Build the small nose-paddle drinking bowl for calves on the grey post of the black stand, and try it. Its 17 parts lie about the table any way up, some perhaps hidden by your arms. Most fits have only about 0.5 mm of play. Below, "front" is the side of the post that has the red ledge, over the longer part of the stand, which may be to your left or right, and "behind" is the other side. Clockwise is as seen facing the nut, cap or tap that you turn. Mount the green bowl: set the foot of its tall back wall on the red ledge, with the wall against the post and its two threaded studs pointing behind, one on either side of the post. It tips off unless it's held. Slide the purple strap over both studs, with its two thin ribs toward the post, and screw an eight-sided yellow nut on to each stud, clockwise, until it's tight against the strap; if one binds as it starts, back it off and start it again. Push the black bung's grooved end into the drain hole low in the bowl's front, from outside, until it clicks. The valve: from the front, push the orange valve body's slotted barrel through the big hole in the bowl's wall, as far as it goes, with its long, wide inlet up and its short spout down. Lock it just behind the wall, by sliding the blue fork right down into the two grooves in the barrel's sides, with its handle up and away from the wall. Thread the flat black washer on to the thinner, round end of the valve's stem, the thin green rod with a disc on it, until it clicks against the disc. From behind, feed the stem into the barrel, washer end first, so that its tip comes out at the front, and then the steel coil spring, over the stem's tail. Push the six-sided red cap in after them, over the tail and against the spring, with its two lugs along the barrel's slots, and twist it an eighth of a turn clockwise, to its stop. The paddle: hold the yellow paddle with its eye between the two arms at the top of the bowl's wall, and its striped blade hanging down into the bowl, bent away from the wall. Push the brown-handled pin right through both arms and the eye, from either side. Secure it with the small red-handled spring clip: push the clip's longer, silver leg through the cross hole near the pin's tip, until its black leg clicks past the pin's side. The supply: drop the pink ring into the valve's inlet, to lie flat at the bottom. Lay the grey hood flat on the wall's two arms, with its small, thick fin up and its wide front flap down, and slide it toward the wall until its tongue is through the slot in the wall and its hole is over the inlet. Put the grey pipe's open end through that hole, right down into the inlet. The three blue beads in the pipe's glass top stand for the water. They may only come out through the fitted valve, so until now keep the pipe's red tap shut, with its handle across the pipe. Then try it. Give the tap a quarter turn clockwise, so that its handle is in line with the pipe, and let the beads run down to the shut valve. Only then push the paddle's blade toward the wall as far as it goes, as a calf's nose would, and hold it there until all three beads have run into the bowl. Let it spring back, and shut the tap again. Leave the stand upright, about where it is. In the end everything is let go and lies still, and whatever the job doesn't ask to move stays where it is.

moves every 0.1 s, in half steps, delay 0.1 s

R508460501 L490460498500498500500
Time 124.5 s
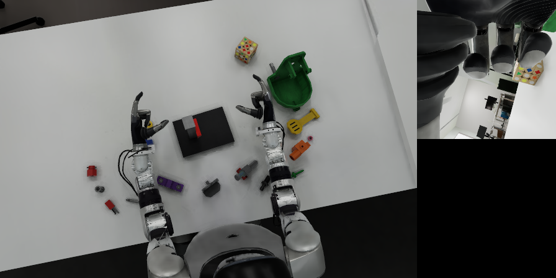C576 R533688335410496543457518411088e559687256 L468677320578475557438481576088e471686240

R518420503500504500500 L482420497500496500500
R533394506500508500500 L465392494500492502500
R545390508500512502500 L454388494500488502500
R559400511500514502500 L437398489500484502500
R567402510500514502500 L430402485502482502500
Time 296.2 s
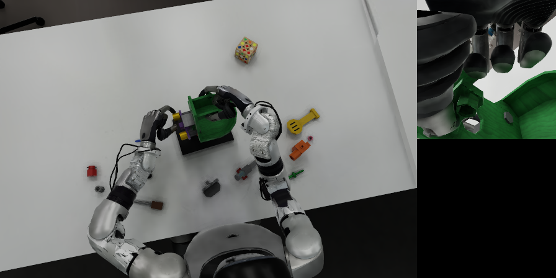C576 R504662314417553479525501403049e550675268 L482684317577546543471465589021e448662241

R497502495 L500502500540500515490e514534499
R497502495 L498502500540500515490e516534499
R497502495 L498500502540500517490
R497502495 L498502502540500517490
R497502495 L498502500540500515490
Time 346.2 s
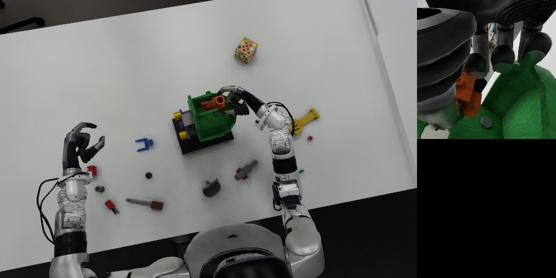C576 R513673320406524475525498403031e559680263 L436663299566541563438483576027e439647215

R481494491504492501490
R483494491502494500490
R483494491502494500490
R483494491502494500490
R484494489502492500490
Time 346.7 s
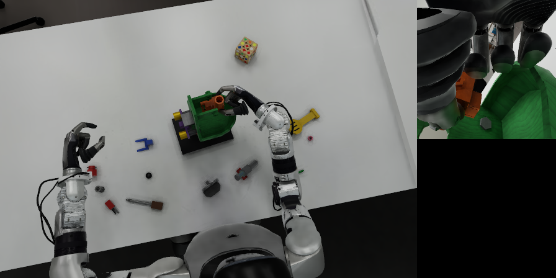C576 R512673320406524475525498403031e559680264 L436663299566541563438483576027e439647215

R486494489502492500490
R486494489502492500490
R486494489502492500490
R486494489502492500490
R486494489502492500490
R486494489502492500490
R493494495502492500490
R500494498502492502490
R506492499502490500490
R511490504502494500490
R506488501503496492490
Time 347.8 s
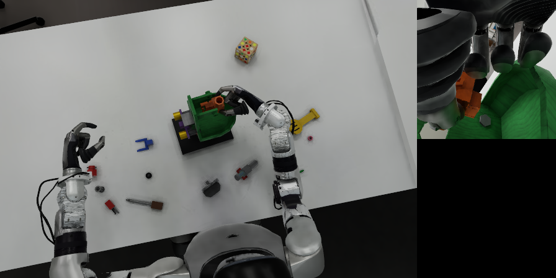C576 R512673320408525471530498405031e559679264 L436663299566541563438483576027e439647215

R506486503507500485490
R500490502505504485490
R496494501504504489490
R498498502503504492490
R496498501503504494490
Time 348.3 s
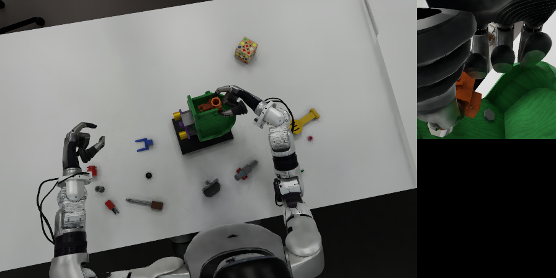C576 R511671318411532468533498406031e559678266 L436663299566541563438483576027e439647215

R494498501
R495498503
R501498504
R505500507
R505498507
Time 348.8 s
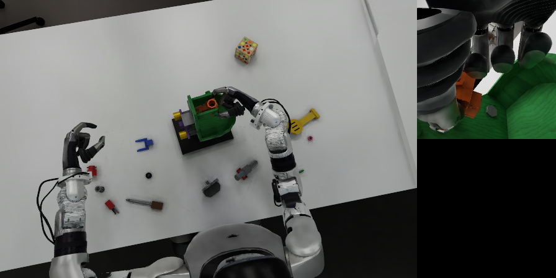C576 R509671317411533468533498406031e559678266 L436663299566541563438483576027e439647215

R507500507
R507500507
R507500505
R505500505
R504498503
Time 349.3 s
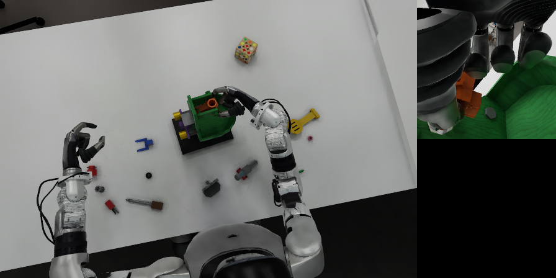C576 R509671318411534469532498405031e559678266 L436663299566541563438483576027e439647215

R504498503
hold
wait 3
R498500498
R497502495500502502490
R495504493
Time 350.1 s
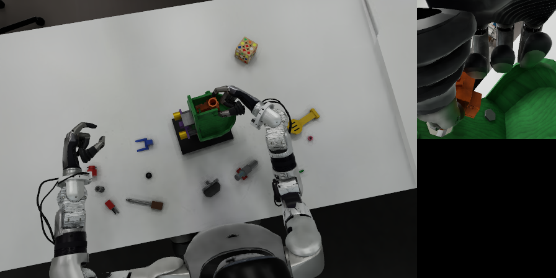C576 R509671318411534470531498405031e559678266 L436663299566541563438483576027e439647215

R495506493
R495506495500502500490
R493506495
R491506494
R491506494
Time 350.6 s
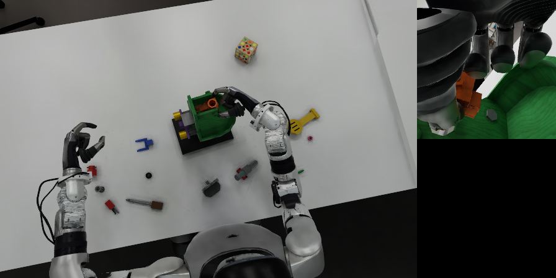C576 R509670318410533473529500404031e558679265 L436663299566541563438483576027e439647215

R493506495
R493504495
R493502495
R493502495
R493500495
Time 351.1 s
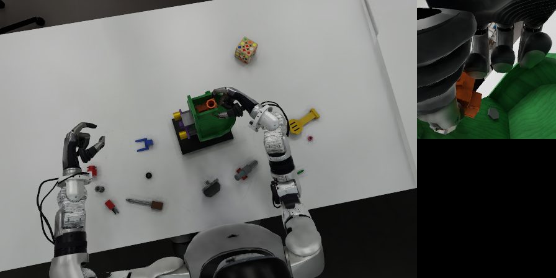C576 R508670317410533473529499404031e558679265 L436663299566541563438483576027e439647215

R493498495
R493498495
R491498492
R491500492
R489502492
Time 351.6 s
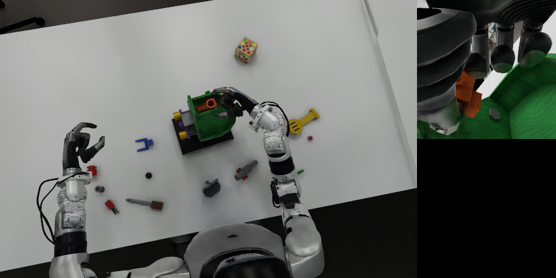C576 R508670317410534473528499404031e558679265 L436663299566541563438483576027e439647215

R487502492
R485504491
R487506494
R487508496
R489508494
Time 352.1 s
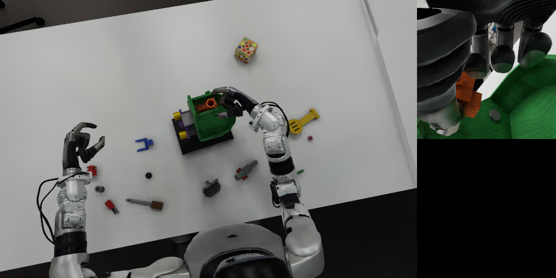C576 R508669317409534474527499404031e558679265 L436663299566541563438483576027e439647215

R489506494
R489506492
R489506492
R489506492
R489506492
R491506492
R491506492
R491504492
R491506492
R491506492
R491504494
R491504492
R491504492
R491504494
R491504494
R493506493
R497508495
R499510496
R501512496
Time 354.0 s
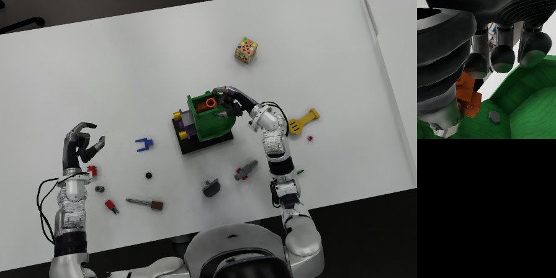C576 R508670318409534475527501404031e558679265 L436663299566541563438483576027e439647215

R500510498
R500504500
R498498500
R496494497
R495492493
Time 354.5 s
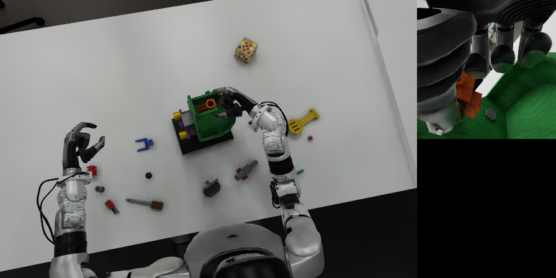C576 R508671318410535474528499404031e558679264 L436663299566541563438483576027e439647215

R496492491
R496494491
R496498489
R495500493
R493500495
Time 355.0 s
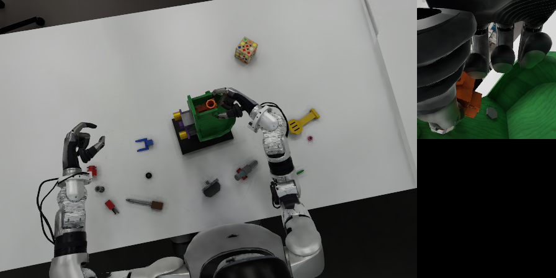C576 R508671317410534474527499404031e558680264 L436663299566541563438483576027e439647215

R491500496
R489498496
R491498496
R491498496
R491498496
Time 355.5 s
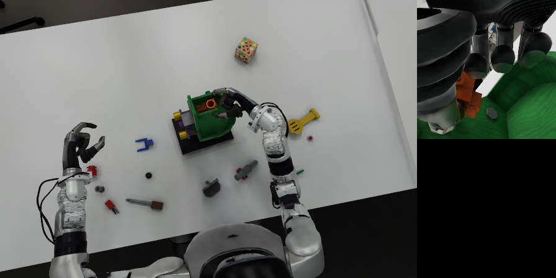C576 R508671317410534474527499404031e558680264 L436663299566541563438483576027e439647215

R491498496
R491498494
R491498494
R491498494
R491498494
R491498494
R491498494
R491498494
R491498494
R491498494
R497498495
R500498498
R504498499
R508498501
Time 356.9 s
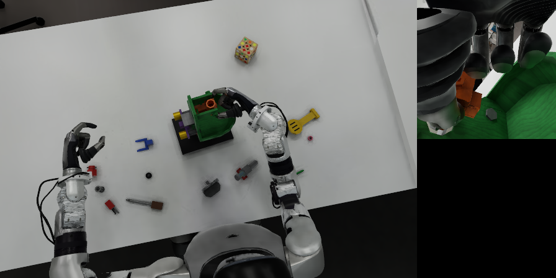C576 R508671318410534474527499404031e558680264 L436663299566541563438483576028e439647215

R508498501
R510498502
R509498504
R511496506
R511496506
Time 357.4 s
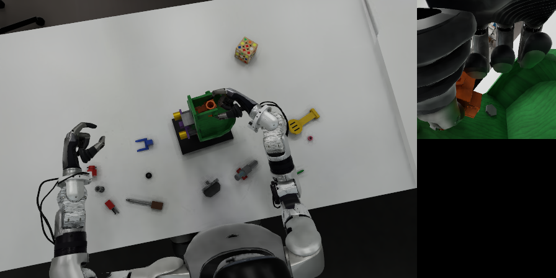C576 R508671317411535471531499405031e558679265 L436663299566541563438483576028e439647215

R509496506
R509496506
R509498506
R508498503
R504500503
